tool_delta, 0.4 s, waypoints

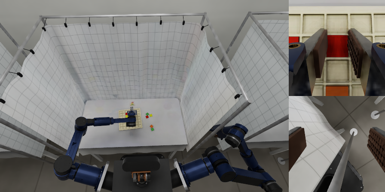R 481 1034 371, -2 96 28, 77 20 -61, 63. L -116 1312 678, -6 87 50, 99 0 12, 22. Camera 1337, 0 83 55, 100 0 0

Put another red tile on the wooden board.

R500500500500500500501 L500500500500500499511
